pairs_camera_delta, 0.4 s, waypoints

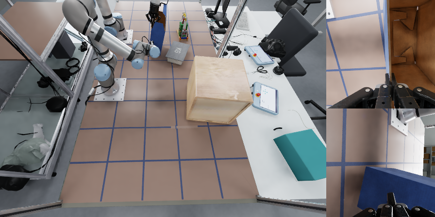R -101 -540 1237, -14 -47 87, -6 -87 -49, 0. L -97 -735 1223, -20 55 81, 98 19 10, 4. Camera 993, 2 -49 -87

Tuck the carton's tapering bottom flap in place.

R: position x=+0 y=+0 z=+0 | L: position x=-2 y=+9 z=+4 rotation rx=+0.9 ry=+6.0 rz=+1.9 grip=-4
